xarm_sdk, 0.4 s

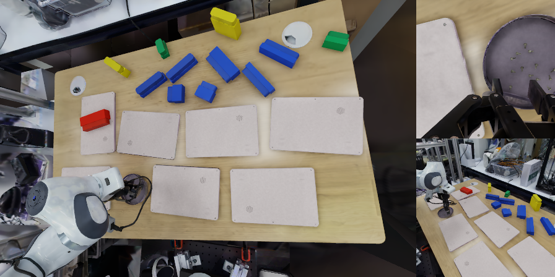R 336 267 37, -4 1 -100, 24 97 0, 37. Camera 459 -199 700, 9 28 -95, 7 -96 -28
arm.set_servo_cartesian([336.4, 267.4, 37.0, -179.9, -2.3, 166.3])
arm.set_gripper_position(358)

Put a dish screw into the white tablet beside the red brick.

arm.set_servo_cartesian([336.0, 267.2, 38.1, -179.9, -2.1, 166.3])
arm.set_gripper_position(340)
